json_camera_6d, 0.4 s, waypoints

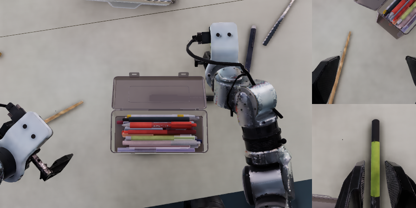R 118 -98 856, -4 -45 89, 100 -5 1, 24. L -176 60 724, 47 -26 84, 68 72 -16, 82. Camera 844, 0 -21 -98
{"right": {"position": [0.118, -0.098, 0.856], "rotation": [-0.043, -0.889, -0.456, 0.998, -0.055, 0.013], "gripper": 0.024}, "left": {"position": [-0.176, 0.060, 0.724], "rotation": [0.563, -0.643, -0.519, 0.678, 0.719, -0.156], "gripper": 0.082}}

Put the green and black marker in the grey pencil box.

{"right": {"position": [0.119, -0.094, 0.878], "rotation": [-0.044, -0.889, -0.457, 0.999, -0.050, 0.002], "gripper": 0.025}, "left": {"position": [-0.176, 0.060, 0.724], "rotation": [0.561, -0.644, -0.519, 0.678, 0.718, -0.157], "gripper": 0.082}}
